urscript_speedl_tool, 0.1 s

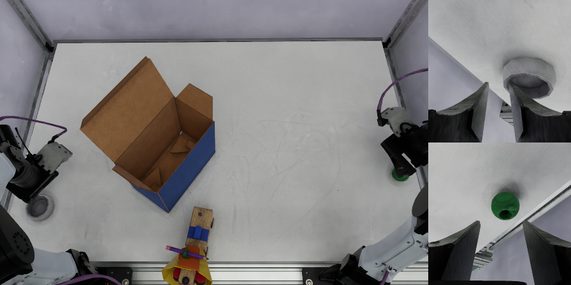R 490 804 304, -6 100 8, 81 1 58, 56. L -495 830 241, -18 98 13, 78 22 -58, 27. Camera 869, -1 91 42, 100 1 0

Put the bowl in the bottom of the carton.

speedl(in_tool([-0.003, 0.000, 0.026, 0.00, 0.00, 0.00]), a=5) # right
rq_move(89) # right
speedl(in_tool([0.003, 0.000, 0.013, -0.04, -0.02, 0.01]), a=5) # left
rq_move(179) # left
